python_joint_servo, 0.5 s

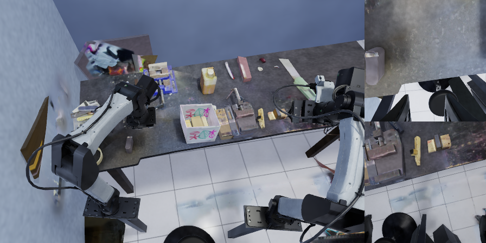R joints -13 77 99 -85 -7 -10, 275 -350 311, 48 3 -88, 0 -100 -3, 98. L joints -22 90 81 -73 -2 -32, 284 198 160, 13 -2 -99, 17 -98 4, 33. Camera -142 26 927, 51 3 -86, 7 -100 0
right.servo_j([-0.220, 1.341, 1.734, -1.477, -0.125, -0.178])
right.gripper.move(0.098)
left.servo_j([-0.392, 1.575, 1.409, -1.272, -0.032, -0.566])
left.gripper.move(0.033)

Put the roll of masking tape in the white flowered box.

left.servo_j([-0.177, 1.389, 1.174, -1.210, 0.006, -0.323])
left.gripper.move(0.032)
